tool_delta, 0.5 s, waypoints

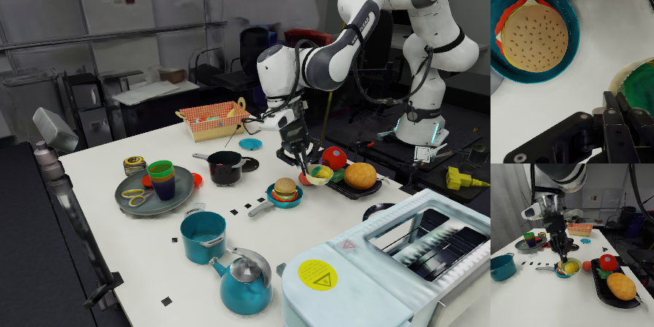R 167 491 809, 31 95 -5, 95 -32 0, 4. Camera 622, 0 50 87, 100 1 0

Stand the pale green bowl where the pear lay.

R476571579495498501496
